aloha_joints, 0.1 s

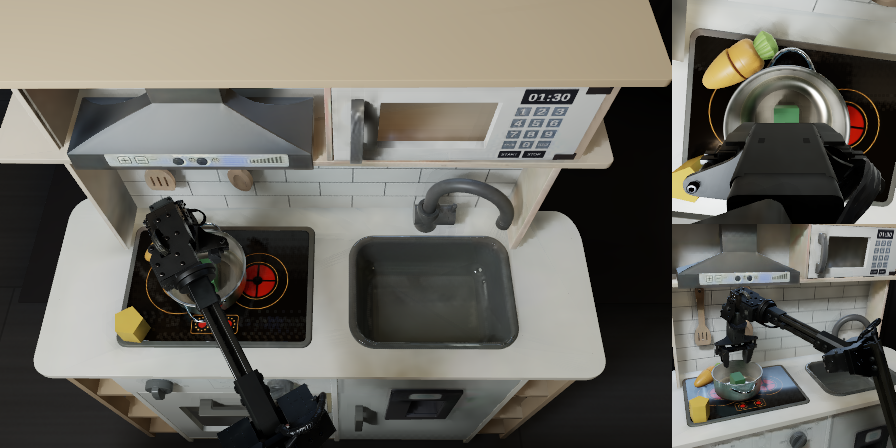R joints 27 26 -36 -5 90 23, 386 177 91, 20 1 -98, 6 -100 0, 40. Camera 0 1 842, 49 -2 -87, -6 -100 -1
[0.467, 0.450, -0.630, -0.096, 1.569, 0.394, 0.79]

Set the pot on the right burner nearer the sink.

[0.466, 0.463, -0.662, -0.094, 1.596, 0.384, 0.80]
